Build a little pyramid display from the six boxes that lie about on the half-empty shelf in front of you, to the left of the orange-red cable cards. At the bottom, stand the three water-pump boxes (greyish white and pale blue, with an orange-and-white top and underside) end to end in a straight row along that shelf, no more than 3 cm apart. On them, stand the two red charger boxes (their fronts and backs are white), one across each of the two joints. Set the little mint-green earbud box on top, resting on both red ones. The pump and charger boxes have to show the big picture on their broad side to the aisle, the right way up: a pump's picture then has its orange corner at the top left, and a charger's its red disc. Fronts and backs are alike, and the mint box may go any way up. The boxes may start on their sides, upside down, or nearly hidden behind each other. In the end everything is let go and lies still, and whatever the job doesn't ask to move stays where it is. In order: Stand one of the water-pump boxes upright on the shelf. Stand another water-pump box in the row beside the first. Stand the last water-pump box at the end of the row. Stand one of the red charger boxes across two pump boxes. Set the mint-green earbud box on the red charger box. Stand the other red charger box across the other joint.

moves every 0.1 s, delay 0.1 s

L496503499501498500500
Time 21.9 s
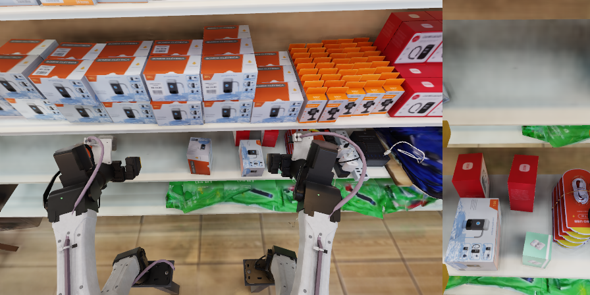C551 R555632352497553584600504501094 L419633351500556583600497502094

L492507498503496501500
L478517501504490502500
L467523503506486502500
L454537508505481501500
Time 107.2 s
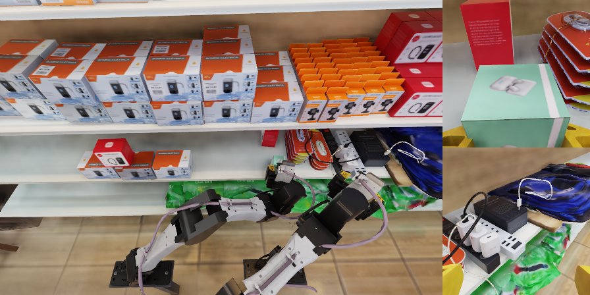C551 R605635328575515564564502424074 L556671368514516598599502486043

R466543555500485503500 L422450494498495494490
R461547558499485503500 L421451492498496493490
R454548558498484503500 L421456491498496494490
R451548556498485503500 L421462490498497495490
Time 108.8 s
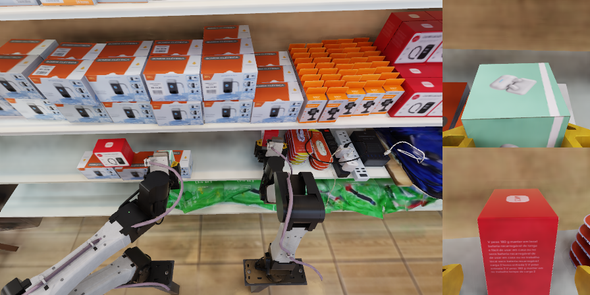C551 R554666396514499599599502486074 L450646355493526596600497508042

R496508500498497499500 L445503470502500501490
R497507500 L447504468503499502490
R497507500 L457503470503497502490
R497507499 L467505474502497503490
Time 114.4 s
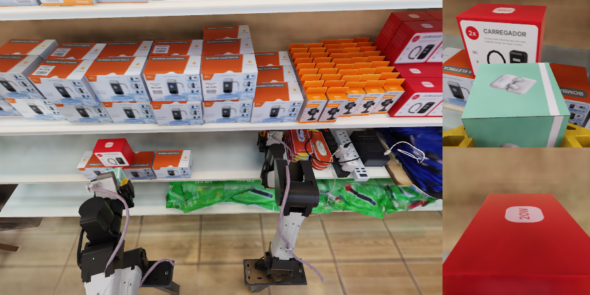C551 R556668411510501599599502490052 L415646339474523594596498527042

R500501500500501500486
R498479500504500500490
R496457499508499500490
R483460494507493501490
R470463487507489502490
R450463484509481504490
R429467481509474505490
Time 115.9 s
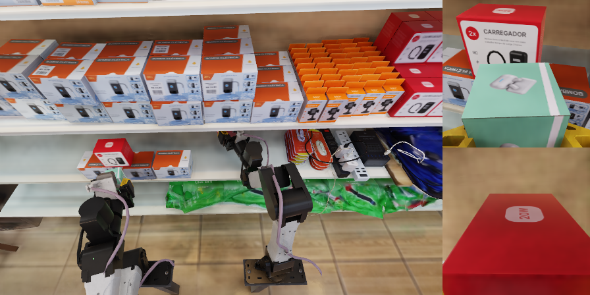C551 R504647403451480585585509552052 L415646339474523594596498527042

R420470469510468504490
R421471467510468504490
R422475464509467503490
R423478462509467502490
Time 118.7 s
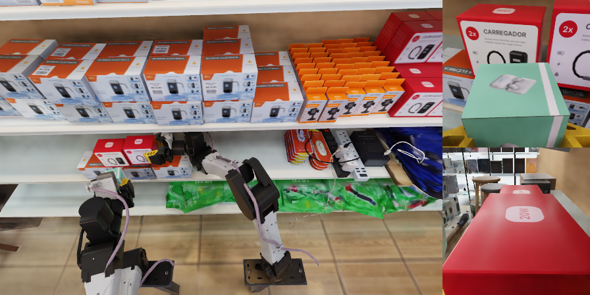C551 R432643370400500499499501600052 L415646339474523594596498527043

R501500502
hold
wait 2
R501502501500503500490 L508486496504505501490
R501503502500505500490 L516472493509509502490
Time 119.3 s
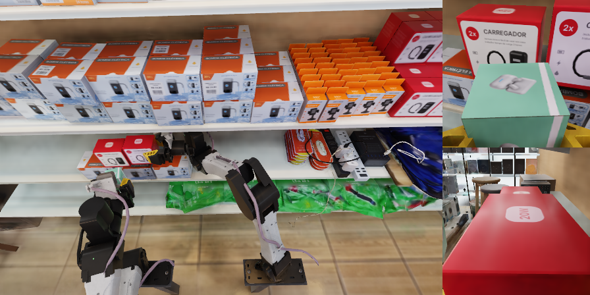C551 R432642370400500499499501600052 L415645339474522594596498527043

R502509501499506499490 L526462489512515503490
R504515500498506499490 L532463487511519504490
R503517500498505498490 L525471500506518503490
R501517500497503498490 L518478512502516502490
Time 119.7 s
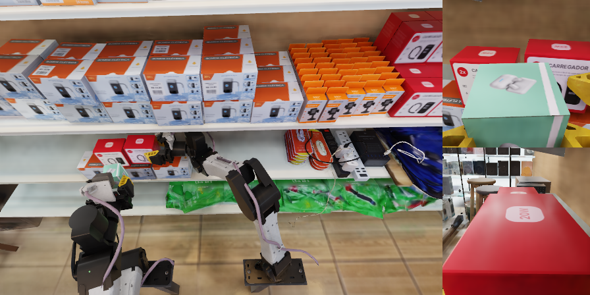C551 R433643370400499502502499600052 L421632335485508599599498515042

R500512500498503499490 L504482535498512501490
R500510500498502499490 L494485551496509500490
R500511500497502498490 L488491557494506499490
R499511500497502498490 L486497555494503499490
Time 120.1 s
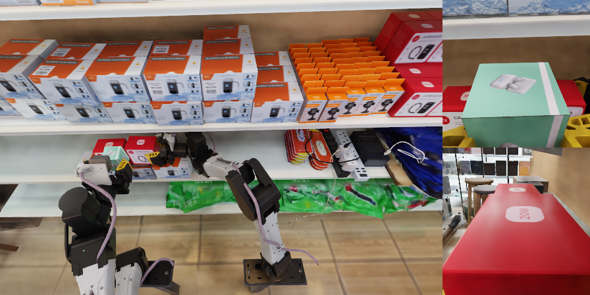C551 R433644370400498503503499600052 L421622346496505600600499504042

R499511500497502498490 L487500549495502499490
R499511500497502498490 L489501546496502499490
R499509499498501498535 L493505533497501500490
R498506499498500499535 L498507522
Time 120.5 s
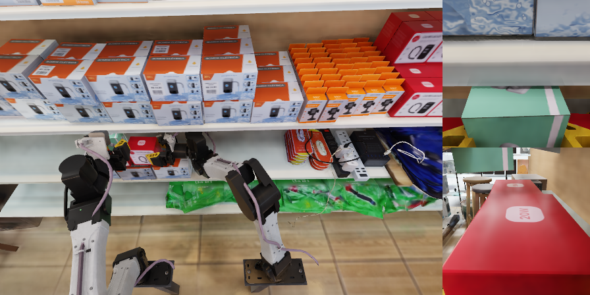C551 R434645370400499504504500600058 L416622363497510599600498503043

R498505498499500499521 L501507510
R499505498 L502503504
R507501495499499499500 L501504503
R516497493500498500500 L501504503
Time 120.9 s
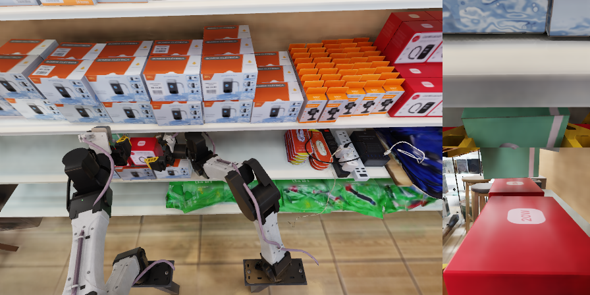C551 R433646370400500505505500600085 L416623367498511599600497502043

R526494495 L501504503
R534493498 L501504503
R539495500 L501504502
R540497499500501500500 L500503501
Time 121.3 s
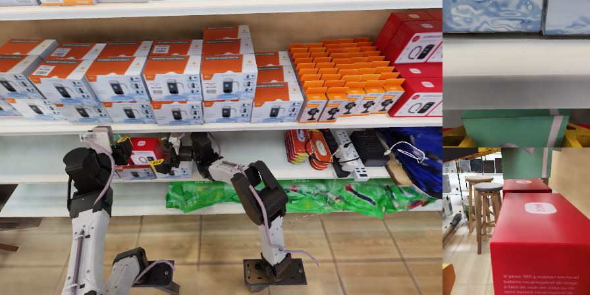C551 R440645367400500504504500600085 L416623367499511599600498501043

R529498482 L499502500
R519496468500501500500 L499502500
R510494458 L499502500
R502493454
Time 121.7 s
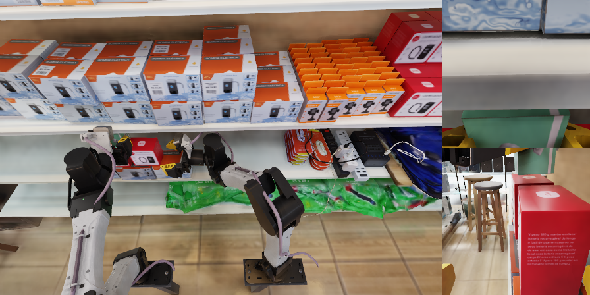C551 R450645360400500506506501600085 L416623368499511599600498502042

R496497465501499501500
R494502480500499500500
R496506495
R498507500
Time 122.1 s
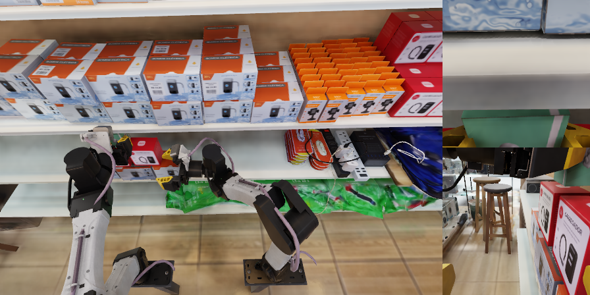C551 R448642348400499504504500600085 L416623368498511599600498502043

R499505502
R500505501
R500504501
R499504501
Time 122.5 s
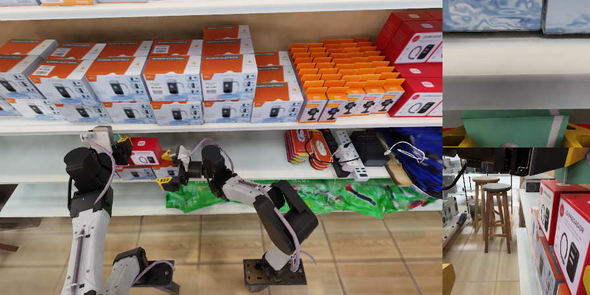C551 R448643348400500505505500600085 L416623368498511599600498502042

R499504501
R499504501
R500503501
R499503501
R499503501
R499503501
R500503501
R500503501
R500503501
R500503501
R500502500
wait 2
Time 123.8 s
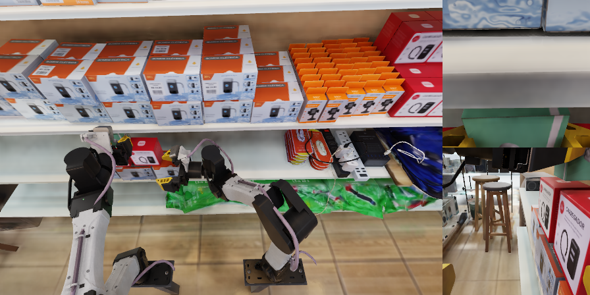C551 R448644348400500505505501600085 L416624368498512599600498502042

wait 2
R501486500502500502500 L500503501
R501472499505500504500 L500507501
R500481500502500502500 L499512501
R500489500500500501500 L499514501
R500487500 L500511501
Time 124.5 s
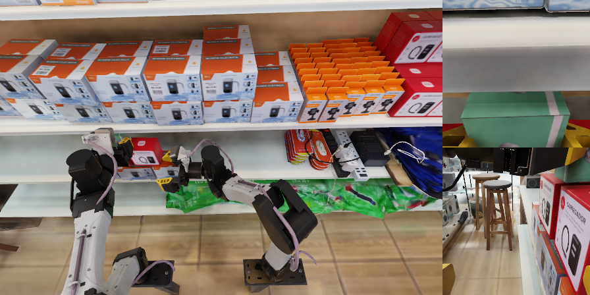C551 R448645348400502504505503600085 L416627368498511599600498502043

R500485500 L500509500
R500485500 L500507500
R500485500 L500507499
R500485500 L500507499
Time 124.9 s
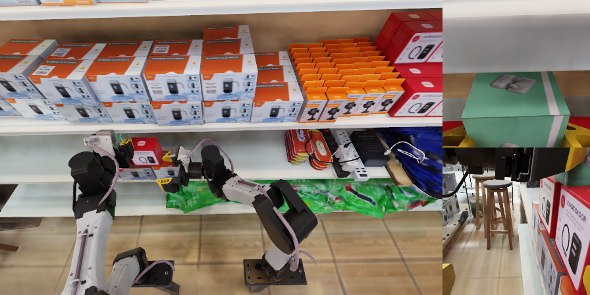C551 R448645348400502504505503600085 L416627368498510599600499502042

R500485500 L500506499
R500485500503500502500 L501506499
R500485500503500502500 L501506500
R500487500503500502500 L500506500498501499532
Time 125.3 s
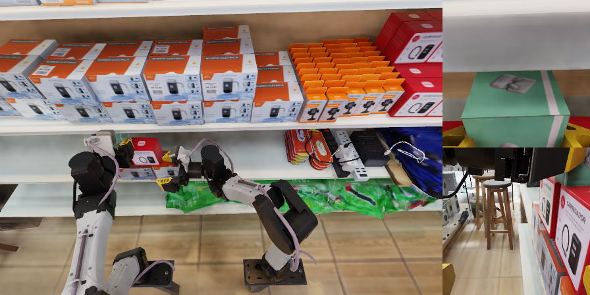C551 R448644348400502504505503600085 L416627368498510599600499502042

R500492500 L500506500498501499532
L501504500498501499521
L501498500
L503494492501501500500
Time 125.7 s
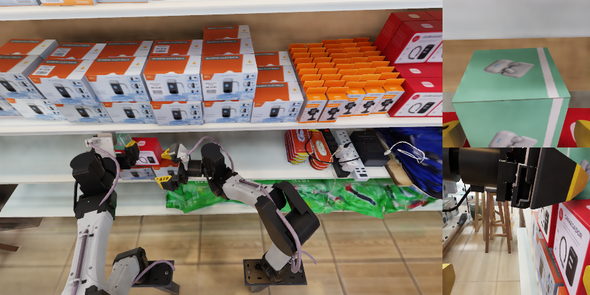C551 R448641348400500505505501600085 L416630368498513599600498502073

L505492484502502500500
L505488474503503501500
L506487468503504501500
L506478465504503502500
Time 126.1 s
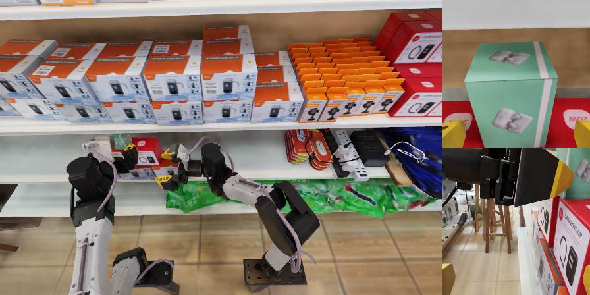C551 R448641348400500504505501600085 L416629362499513599600497502073

L507468463506503504500
L504479473504502502500
L500488484501501501500
L502491492
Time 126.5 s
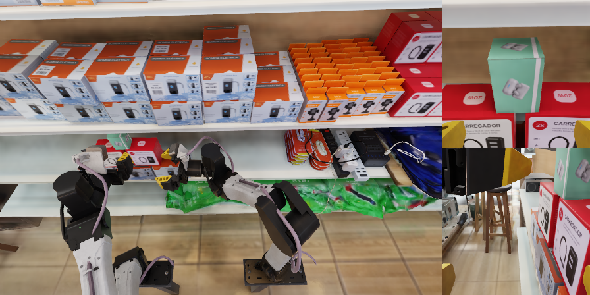C551 R448641348400500504505501600085 L416626352498512599600497503073

L502491497
L503486498504502502500
L502486498504501502500
L502486498503501502500
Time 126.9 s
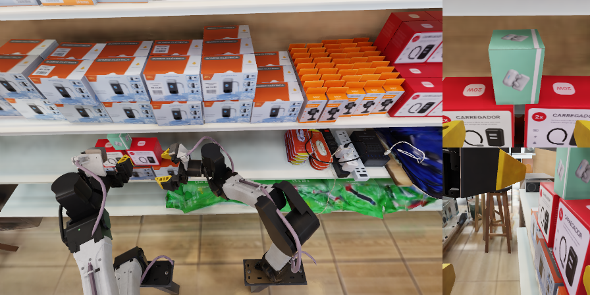C551 R448641348400500505505501600085 L416628351499514599600496502073

L502486498503501502500
L502486498503501502500
L501490499503500502500
L501494499
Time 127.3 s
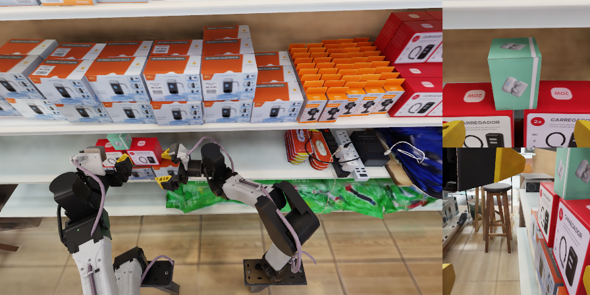C551 R448641348400500504505501600085 L416625350499513599600497501073

L500496499
L500497500
hold
hold
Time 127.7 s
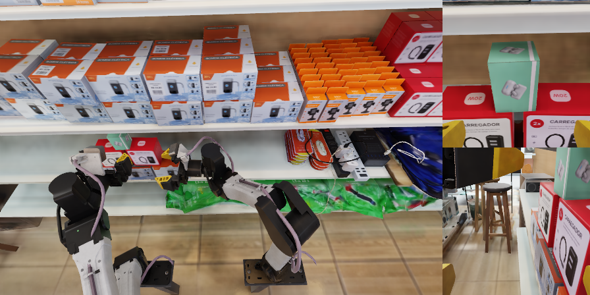C551 R448641348400500504505501600085 L416624350499512599600498501073

hold
hold
hold
hold
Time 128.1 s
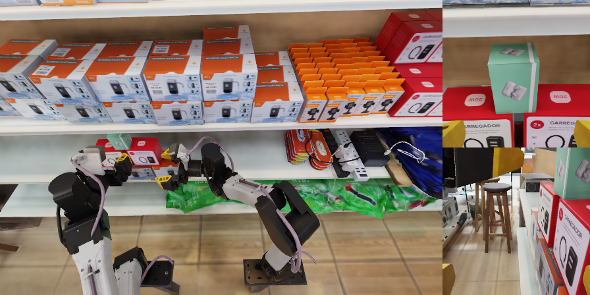C551 R448641348400500504505501600085 L416624350499511599600498501073

hold
hold
hold
hold
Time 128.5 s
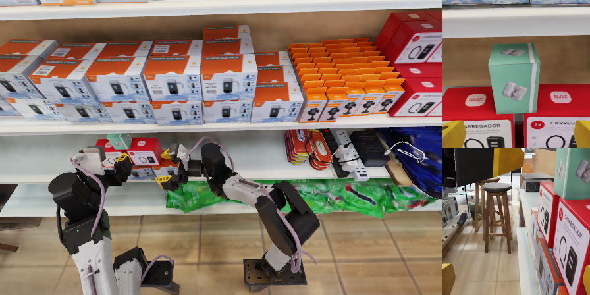C551 R448641348400500504505501600085 L416624350499511599600498501073

hold
hold
hold
hold
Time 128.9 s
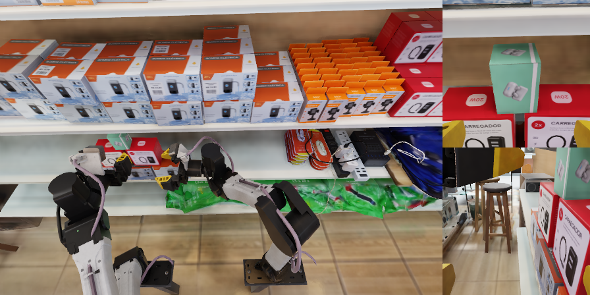C551 R448641348400500504504501600085 L416624350499511599600498502073

done
